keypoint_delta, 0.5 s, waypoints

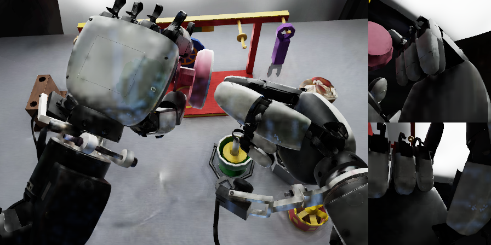R 42 275 233, -53 -58 62, -23 -60 -76, 33, tips 43 103 69, 46 44 74, 27 74 5, 40 74 -9, 51 73 -27. L -18 284 267, 80 49 34, 22 -76 61, 40, tips 35 -105 71, 35 -39 73, 12 -75 5, 24 -76 -10, 38 -78 -26. Camera 491, -4 82 56, 100 5 0

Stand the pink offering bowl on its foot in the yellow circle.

R471493501502496498504501505t500500500i500500500 L501499499495517485506481514t500500500i500500500
